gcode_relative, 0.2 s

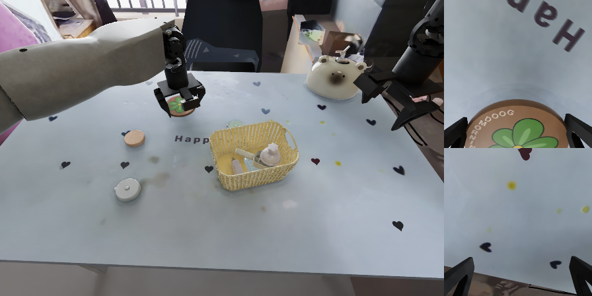R 527 -294 162, 0 0 -100, 96 28 0, 89. L 673 179 45, 1 -1 -100, -45 89 -1, 87. Base. Head 0 51. Camera 159 62 492, 63 0 -78, 0 -100 0

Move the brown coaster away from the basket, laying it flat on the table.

T2 G91 G1 X-2.5 Y0.5 Z-19.5 A0.4 B0.5 C-0.1 S82.5
